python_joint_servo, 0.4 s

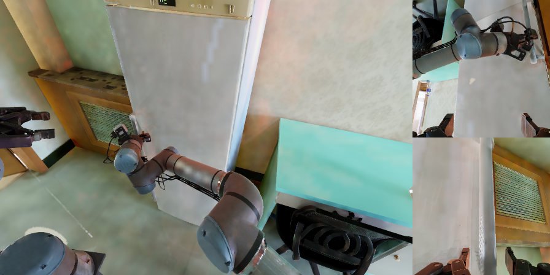R joints 148 -13 30 -169 -126 19, 560 409 148, 88 29 -37, -31 95 0, 51. L joints 116 -141 135 -125 -152 47, 242 451 452, 65 -67 -35, 72 70 0, 87. Camera -112 18 773, 74 6 -67, 11 -99 3
right.servo_j([2.585, -0.231, 0.524, -2.941, -2.207, 0.325])
right.gripper.move(0.051)
left.servo_j([2.018, -2.452, 2.361, -2.182, -2.661, 0.817])
left.gripper.move(0.087)

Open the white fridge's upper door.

right.servo_j([2.580, -0.212, 0.494, -2.930, -2.203, 0.322])
right.gripper.move(0.050)
left.servo_j([2.018, -2.452, 2.361, -2.182, -2.660, 0.817])
